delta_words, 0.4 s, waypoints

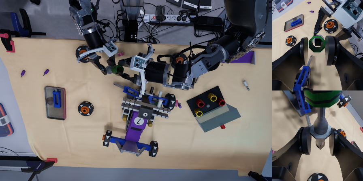R -116 545 -114, 25 29 -92, -70 -60 -38, 30. L -61 470 -97, -93 38 5, 20 38 90, 27. Camera 679, -2 94 -34, 100 2 0

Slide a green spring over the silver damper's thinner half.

R right 1 tipaway 0 close 30 L left 17 down 27 near 5 cw 1 close 27
